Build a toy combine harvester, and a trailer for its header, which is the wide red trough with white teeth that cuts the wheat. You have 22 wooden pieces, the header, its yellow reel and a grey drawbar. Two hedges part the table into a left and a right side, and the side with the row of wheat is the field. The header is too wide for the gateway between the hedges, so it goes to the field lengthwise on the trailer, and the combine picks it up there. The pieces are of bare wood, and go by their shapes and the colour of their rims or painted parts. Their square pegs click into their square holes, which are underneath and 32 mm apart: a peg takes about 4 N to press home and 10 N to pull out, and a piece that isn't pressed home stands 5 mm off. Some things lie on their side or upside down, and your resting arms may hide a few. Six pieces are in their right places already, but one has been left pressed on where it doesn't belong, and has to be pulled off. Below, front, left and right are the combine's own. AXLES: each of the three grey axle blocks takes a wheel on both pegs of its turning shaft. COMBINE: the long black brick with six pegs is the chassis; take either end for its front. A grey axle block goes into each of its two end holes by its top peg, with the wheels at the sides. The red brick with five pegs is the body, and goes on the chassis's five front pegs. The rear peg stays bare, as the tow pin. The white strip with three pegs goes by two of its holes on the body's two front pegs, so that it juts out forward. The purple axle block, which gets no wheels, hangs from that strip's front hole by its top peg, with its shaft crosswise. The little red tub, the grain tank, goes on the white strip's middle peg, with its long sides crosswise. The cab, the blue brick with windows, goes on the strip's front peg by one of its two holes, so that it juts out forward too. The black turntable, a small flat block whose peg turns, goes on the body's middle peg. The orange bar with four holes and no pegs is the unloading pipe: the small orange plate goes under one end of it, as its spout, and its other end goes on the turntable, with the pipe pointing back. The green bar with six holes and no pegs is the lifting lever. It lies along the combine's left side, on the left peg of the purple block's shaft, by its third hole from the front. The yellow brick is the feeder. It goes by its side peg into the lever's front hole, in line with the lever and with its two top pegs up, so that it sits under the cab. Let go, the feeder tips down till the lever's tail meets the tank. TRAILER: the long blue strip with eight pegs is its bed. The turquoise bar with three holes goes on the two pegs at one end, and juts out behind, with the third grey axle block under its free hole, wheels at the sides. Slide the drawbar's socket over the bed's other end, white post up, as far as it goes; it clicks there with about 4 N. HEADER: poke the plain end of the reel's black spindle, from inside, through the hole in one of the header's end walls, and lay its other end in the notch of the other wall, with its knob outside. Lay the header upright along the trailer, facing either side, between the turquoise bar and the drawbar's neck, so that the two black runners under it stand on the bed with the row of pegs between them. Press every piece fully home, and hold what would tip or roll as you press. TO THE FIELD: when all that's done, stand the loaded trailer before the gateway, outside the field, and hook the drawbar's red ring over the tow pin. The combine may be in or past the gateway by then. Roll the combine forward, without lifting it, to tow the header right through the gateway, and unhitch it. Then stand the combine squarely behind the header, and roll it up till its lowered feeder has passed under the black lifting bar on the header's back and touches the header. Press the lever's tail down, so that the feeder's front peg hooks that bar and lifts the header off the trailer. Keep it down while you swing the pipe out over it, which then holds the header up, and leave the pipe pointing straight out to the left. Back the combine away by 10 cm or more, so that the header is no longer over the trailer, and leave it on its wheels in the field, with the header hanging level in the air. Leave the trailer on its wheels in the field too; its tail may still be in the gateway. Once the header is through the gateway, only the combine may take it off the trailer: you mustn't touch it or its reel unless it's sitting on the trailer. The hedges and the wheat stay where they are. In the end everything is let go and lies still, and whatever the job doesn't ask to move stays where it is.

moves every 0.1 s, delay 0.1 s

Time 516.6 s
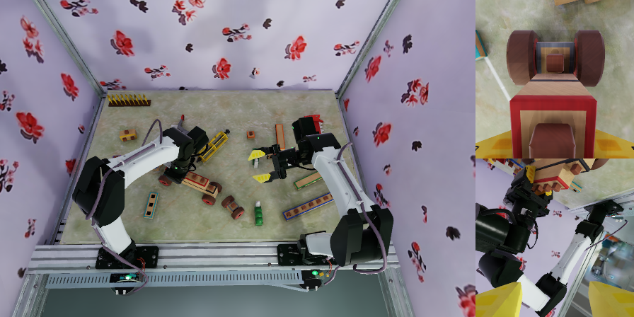C561 R511669338408539492526544414048 L448710351476597508539503592031

L498501502
L498501501
L499502501
hold
